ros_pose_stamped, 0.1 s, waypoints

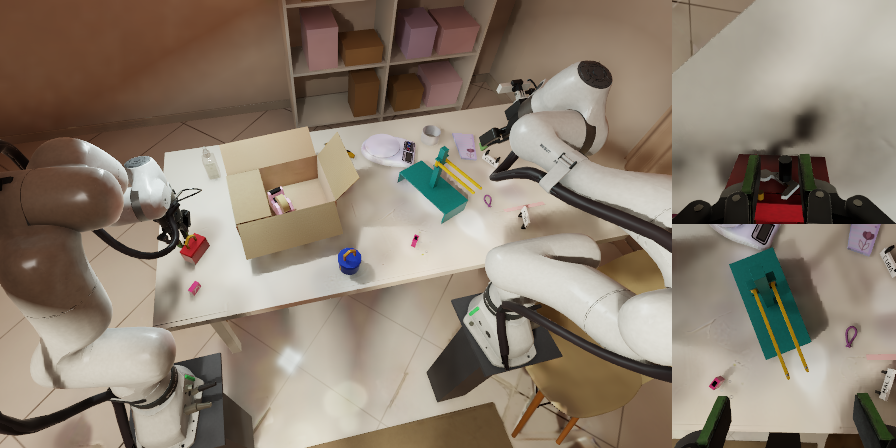R 346 -529 392, 45 1 -89, 3 -100 0, 85. L 473 437 50, -11 -2 -99, 82 -57 -8, 27. Camera -306 84 1084, 57 -13 -81, -23 -97 0
right_pose: {position: {x: 0.3464, y: -0.5289, z: 0.3918}, orientation: {x: -0.973, y: -0.012, z: -0.230, w: 0.005}}
right_gripper: {position: 0.0851}
left_pose: {position: {x: 0.4728, y: 0.4369, z: 0.0502}, orientation: {x: -0.885, y: -0.462, z: 0.053, w: 0.017}}
left_gripper: {position: 0.0275}

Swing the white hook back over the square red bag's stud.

right_gripper: {position: 0.0852}
left_pose: {position: {x: 0.4744, y: 0.4342, z: 0.0389}, orientation: {x: -0.889, y: -0.454, z: 0.060, w: 0.009}}
left_gripper: {position: 0.0283}
